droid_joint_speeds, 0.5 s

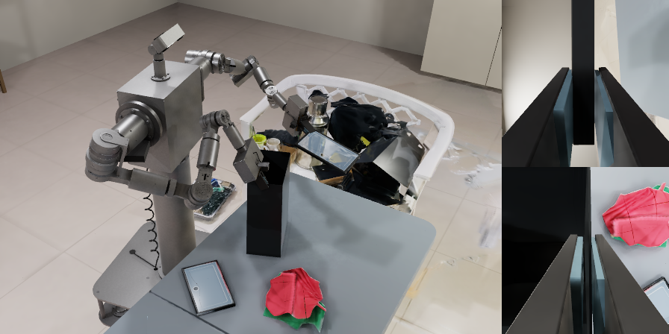R joints 158 -112 27 92 32 -121 -108, 409 -76 327, 49 5 -87, 17 -99 4, 4. L joints -92 -27 134 -120 66 12 -24, 469 322 331, 78 -58 -22, -19 12 -97, 11. Camera 878 -1468 1406, -29 77 -56, 94 35 0

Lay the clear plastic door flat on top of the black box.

[0.00, 0.00, 0.00, 0.00, 0.00, 0.00, 0.00, 1.00, -0.49, -0.44, -0.57, 0.67, -0.42, -1.77, 0.34, 1.00]
